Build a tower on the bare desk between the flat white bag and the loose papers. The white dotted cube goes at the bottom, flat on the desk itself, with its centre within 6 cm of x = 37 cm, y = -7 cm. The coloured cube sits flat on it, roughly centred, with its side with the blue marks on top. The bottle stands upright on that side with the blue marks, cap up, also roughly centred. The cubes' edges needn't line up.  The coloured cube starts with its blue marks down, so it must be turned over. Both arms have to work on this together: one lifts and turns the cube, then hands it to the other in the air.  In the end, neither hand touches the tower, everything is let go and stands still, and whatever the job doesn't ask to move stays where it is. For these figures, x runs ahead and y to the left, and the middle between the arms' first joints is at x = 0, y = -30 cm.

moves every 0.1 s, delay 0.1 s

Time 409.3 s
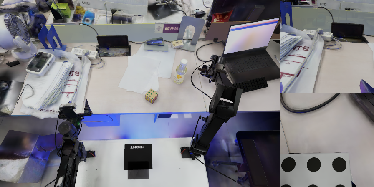C561 R609717404523574564594500466056 L415699346494507600599491506088

R458470456498485501490
R451478456499484500490
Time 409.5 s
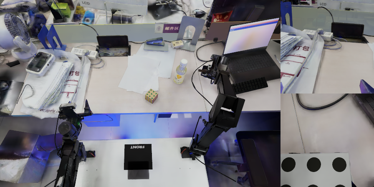C561 R604709396518574565596500474056 L415699346494507600599491506088

R444489459499484501490
R442494462499484501490
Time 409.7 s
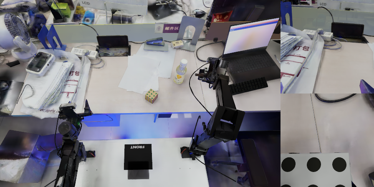C561 R595705387512574567599499484056 L415699346494507600599491506088

R438499470499484501490
R435501476500485501490
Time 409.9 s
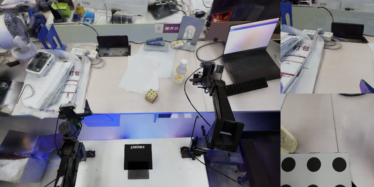C561 R584704380504574567600500494056 L415699346494507600599491506088

R433503483500486500490
R434503486500487500490
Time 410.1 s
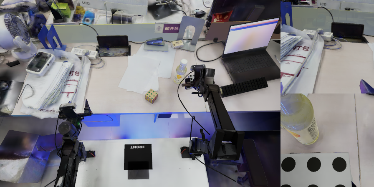C561 R570704376496574567600499506056 L415699346494507600599491506088

R434503491500488501490
R435504494500488501490
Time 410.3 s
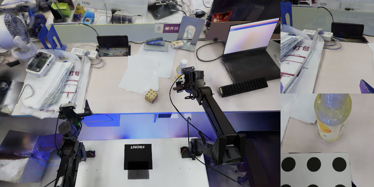C561 R557704373489574566599499517056 L415699346494507600599491506088

R434504499500489501490
R434504502500489500490
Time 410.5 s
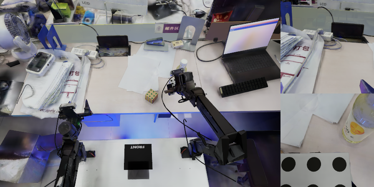C561 R544705371483575564596500527056 L415699346494507600599491506088

R433501505501489501490
R433501506502489501490
